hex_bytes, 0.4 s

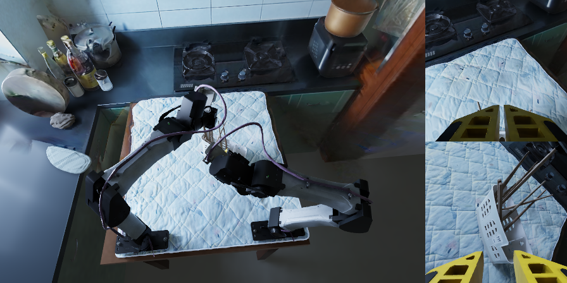R 15 673 378, -32 56 76, 65 -46 61, 24. L -21 636 561, 38 49 79, 91 -5 -41, 3. Camera 958, -2 83 55, 100 3 0

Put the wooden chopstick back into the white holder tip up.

8018047FB800800800BF64DD7D4905820765814FFF
